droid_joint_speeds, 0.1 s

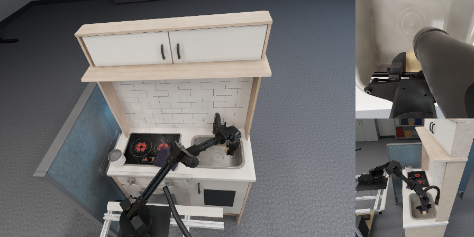R joints -43 58 -42 9 69 40, 358 -323 1, 10 2 -99, 99 7 10, 30. Camera -195 -256 829, 66 18 -73, 13 -98 -12

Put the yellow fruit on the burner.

[0.00, 0.00, 0.00, 0.00, 0.01, 0.00, 0.63]
